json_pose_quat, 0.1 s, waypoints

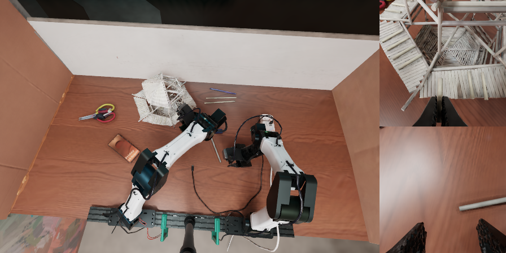R 269 -163 86, -15 57 -81, 97 25 -1, 45. L 421 71 172, 56 59 -58, 74 -67 3, 3. Camera 66 9 914, 40 3 -92, 7 -100 0
{"right": {"position": [0.269, -0.163, 0.086], "rotation": [0.248, -0.583, -0.751, -0.188], "gripper": 0.045}, "left": {"position": [0.421, 0.071, 0.172], "rotation": [0.173, -0.810, -0.368, -0.422], "gripper": 0.003}}

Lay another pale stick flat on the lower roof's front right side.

{"right": {"position": [0.270, -0.163, 0.086], "rotation": [0.248, -0.583, -0.751, -0.185], "gripper": 0.046}, "left": {"position": [0.435, 0.063, 0.167], "rotation": [0.170, -0.814, -0.365, -0.418], "gripper": 0.000}}
